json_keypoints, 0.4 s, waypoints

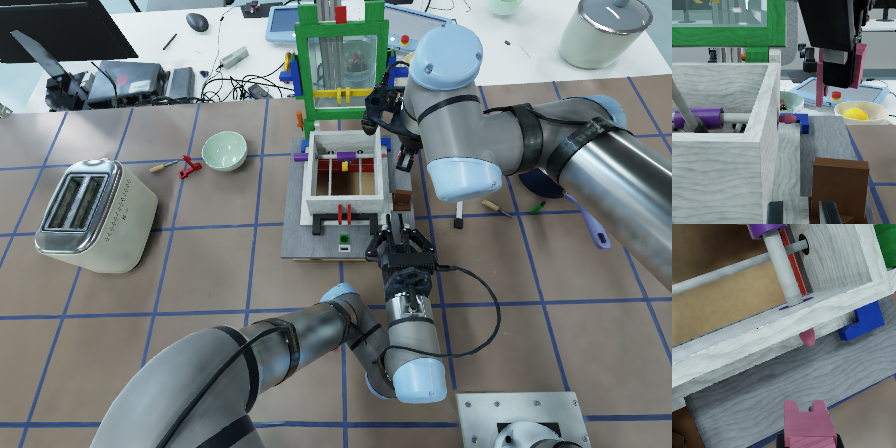R 589 -155 248, 29 -3 -96, 89 -37 28, 18. L 452 -119 203, 98 1 -22, 1 -100 3, 19. Camera 182 -28 795, 41 4 -91, -2 -100 -6
{"right": {"points": [554.3, -150.9, 362.4, 572.4, -147.7, 242.3, 606.2, -161.6, 253.1]}, "left": {"points": [334.8, -120.4, 228.6, 452.3, -139.1, 203.3, 451.7, -99.6, 202.3]}}

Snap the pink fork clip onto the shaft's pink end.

{"right": {"points": [569.4, -121.4, 348.8, 600.4, -123.1, 232.5, 619.2, -124.1, 239.2]}, "left": {"points": [334.8, -120.5, 228.4, 452.3, -138.9, 203.3, 451.8, -100.1, 202.2]}}
